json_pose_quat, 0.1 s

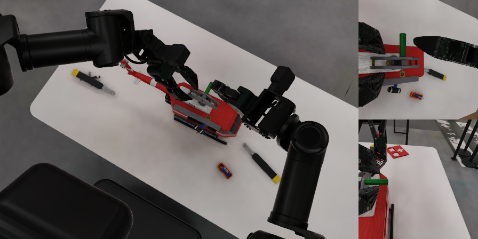R 527 -40 225, 25 69 -68, 2 -71 -71, 22. L 494 18 189, 2 -67 -74, -100 -2 0, 32. Camera 168 -121 1179, 23 13 -97, 49 -87 0
{"right": {"position": [0.527, -0.040, 0.225], "rotation": [0.381, -0.916, 0.036, -0.119], "gripper": 0.022}, "left": {"position": [0.494, 0.018, 0.189], "rotation": [0.250, 0.666, -0.653, 0.257], "gripper": 0.032}}

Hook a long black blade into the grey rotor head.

{"right": {"position": [0.522, -0.057, 0.238], "rotation": [0.380, -0.917, 0.037, -0.120], "gripper": 0.023}, "left": {"position": [0.495, 0.023, 0.199], "gripper": 0.033}}
